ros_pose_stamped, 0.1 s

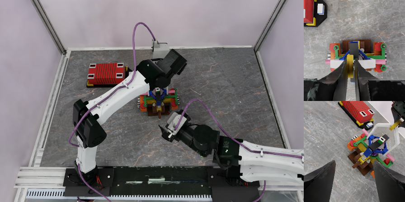R 164 -21 241, 67 73 -13, 73 -60 33, 60. L 361 8 242, 76 8 -64, 5 -100 -6, 9. Camera -172 6 956, 50 3 -86, 1 -100 -3
right_pose: {position: {x: 0.1643, y: -0.0213, z: 0.2406}, orientation: {x: -0.626, y: -0.416, z: -0.640, w: 0.161}}
right_gripper: {position: 0.0601}
left_pose: {position: {x: 0.3606, y: 0.0076, z: 0.2418}, orientation: {x: -0.906, y: -0.013, z: -0.422, w: 0.037}}
left_gripper: {position: 0.0088}

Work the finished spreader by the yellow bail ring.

right_pose: {position: {x: 0.1643, y: -0.0214, z: 0.2404}, orientation: {x: -0.626, y: -0.416, z: -0.639, w: 0.161}}
right_gripper: {position: 0.0604}
left_pose: {position: {x: 0.3623, y: 0.0071, z: 0.2748}, orientation: {x: -0.897, y: -0.021, z: -0.441, w: 0.031}}
left_gripper: {position: 0.0000}
